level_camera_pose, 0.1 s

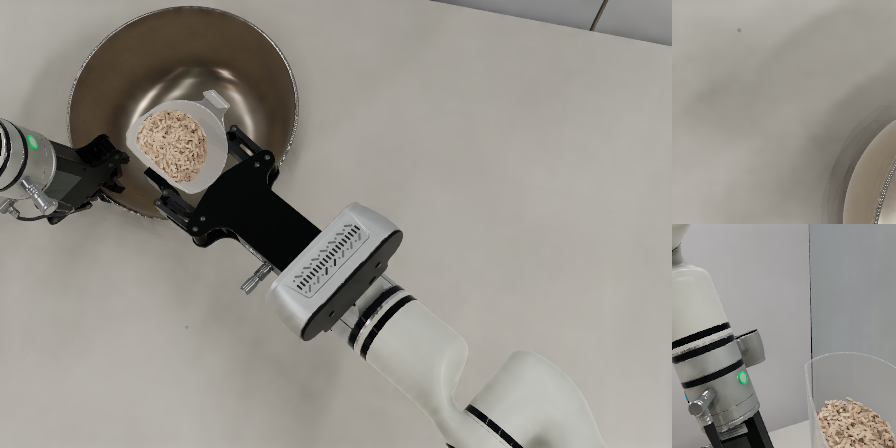R -118 721 292, -73 14 67, 67 0 74, 51. L -214 848 315, 26 95 20, 71 -33 63, 7. Camera 921, 0 95 31, 100 0 0
R470680323427514567567500574051 L447712329526595520571467563007

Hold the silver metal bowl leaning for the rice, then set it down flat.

R470680323427514567567500574036 L448712323531592525568460562000
